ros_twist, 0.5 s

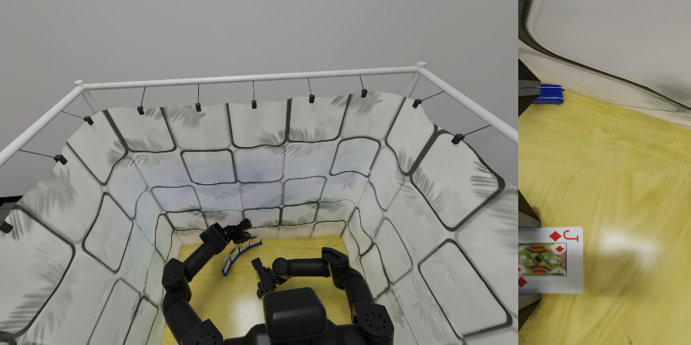R 306 43 7, 0 0 -100, 38 -93 0, 63. L 573 117 121, 26 -56 -78, -96 -26 -13, 1. Camera -64 75 1297, 70 -4 -72, -9 -100 -3

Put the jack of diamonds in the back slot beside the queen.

right_twist: {linear: {x: 0.000, y: 0.002, z: 0.007}, angular: {x: -0.01, y: 0.00, z: 0.00}}
right_gripper: {position: 0.058}
left_twist: {linear: {x: 0.001, y: 0.000, z: -0.008}, angular: {x: 0.00, y: 0.00, z: 0.00}}
left_gripper: {position: 0.000}
